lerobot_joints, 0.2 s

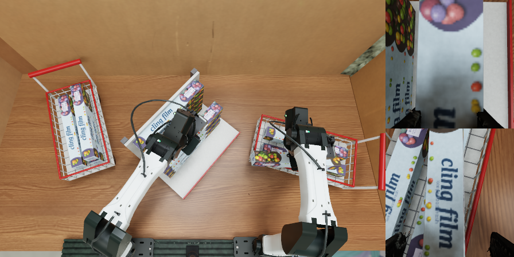R joints -7 102 93 -81 31 82, 309 -381 201, -6 -51 -86, -100 2 5, 64. L joints -29 106 93 -48 6 10, 392 8 183, 37 -32 -87, -66 -75 -1, 37. Camera 151 2 988, 32 0 -95, -1 -100 0
{"right_j1.pos": -7.0, "right_j2.pos": 101.7, "right_j3.pos": 93.0, "right_j4.pos": -81.1, "right_j5.pos": 31.2, "right_j6.pos": 82.3, "right_grip.pos": 66, "left_j1.pos": -28.9, "left_j2.pos": 105.5, "left_j3.pos": 93.2, "left_j4.pos": -48.5, "left_j5.pos": 5.7, "left_j6.pos": 10.4, "left_grip.pos": 38}

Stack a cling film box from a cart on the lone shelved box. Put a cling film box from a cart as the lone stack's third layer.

{"right_j1.pos": -7.0, "right_j2.pos": 101.7, "right_j3.pos": 93.0, "right_j4.pos": -81.1, "right_j5.pos": 31.2, "right_j6.pos": 82.5, "right_grip.pos": 65, "left_j1.pos": -29.1, "left_j2.pos": 106.0, "left_j3.pos": 93.1, "left_j4.pos": -48.4, "left_j5.pos": 5.6, "left_j6.pos": 10.0, "left_grip.pos": 0}
